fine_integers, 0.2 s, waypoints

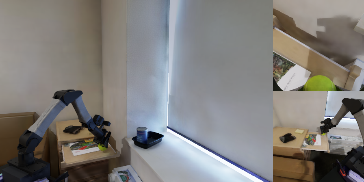R 511 -50 8, 70 -6 -71, -9 -100 0, 57. Camera -462 -814 574, 88 45 -13, 46 -89 1
51119,-4986,828,28707,-1369,11865,5668

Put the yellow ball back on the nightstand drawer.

50117,-4502,-925,28841,-1374,11474,4642
